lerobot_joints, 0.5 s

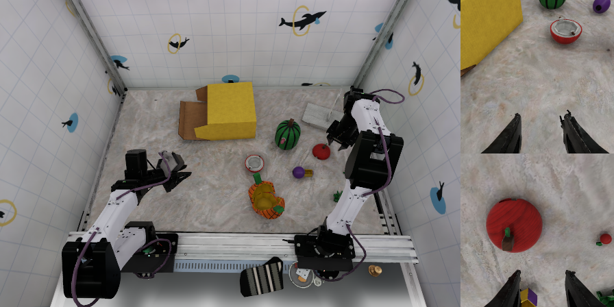R joints -11 113 93 -71 0 26, 361 -385 99, -1 1 -100, -62 -78 0, 35. L joints -1 54 23 -17 48 37, 233 181 131, 46 -73 -50, -84 -54 1, 32. Camera -165 -14 946, 50 4 -87, 2 -100 -3
{"right_j1.pos": -10.9, "right_j2.pos": 112.9, "right_j3.pos": 92.6, "right_j4.pos": -70.6, "right_j5.pos": -0.1, "right_j6.pos": 25.8, "right_grip.pos": 38, "left_j1.pos": -0.8, "left_j2.pos": 54.1, "left_j3.pos": 23.3, "left_j4.pos": -16.6, "left_j5.pos": 47.6, "left_j6.pos": 37.4, "left_grip.pos": 35}

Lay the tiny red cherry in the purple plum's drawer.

{"right_j1.pos": -20.6, "right_j2.pos": 101.8, "right_j3.pos": 76.9, "right_j4.pos": -61.2, "right_j5.pos": 0.4, "right_j6.pos": 5.5, "right_grip.pos": 39, "left_j1.pos": -0.8, "left_j2.pos": 54.1, "left_j3.pos": 23.3, "left_j4.pos": -16.6, "left_j5.pos": 47.6, "left_j6.pos": 37.4, "left_grip.pos": 35}
